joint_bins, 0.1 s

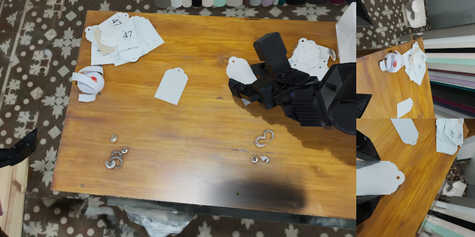R joints -56 -46 70 -105 -82 41 -27, 520 -68 73, 54 38 -75, 56 -83 -1, 59. L joints 3 7 46 -129 -30 46 -92, 378 426 167, 75 -36 -56, -41 -91 3, 103. Camera 151 26 879, 31 8 -95, 3 -100 -7

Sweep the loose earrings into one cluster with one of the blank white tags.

134 116 131 121 142 114 148 112 128 128 128 128 128 128 128 255
